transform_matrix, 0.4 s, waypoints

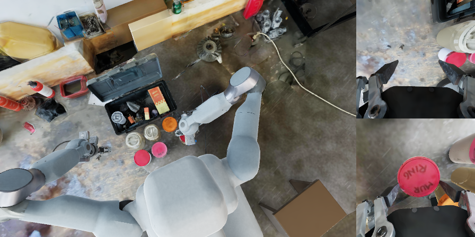R 244 -146 133, 0 -1 -100, 26 97 0, 96. L 337 350 236, 0 0 -100, -26 -96 0, 100. Camera 101 -19 1476, 18 -9 -98, -42 -91 0
right matrix: -0.966 0.259 0.004 0.244 0.259 0.966 -0.006 -0.146 -0.005 -0.005 -1.000 0.133; gripper: 0.096
left matrix: 0.965 -0.263 -0.001 0.337 -0.263 -0.965 -0.004 0.350 0.000 0.004 -1.000 0.236; gripper: 0.100

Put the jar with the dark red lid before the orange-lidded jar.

right matrix: -0.924 0.383 0.003 0.232 0.384 0.924 0.002 -0.088 -0.002 0.003 -1.000 0.132; gripper: 0.071
left matrix: 0.966 -0.259 0.003 0.337 -0.259 -0.966 0.000 0.350 0.003 -0.001 -1.000 0.236; gripper: 0.101
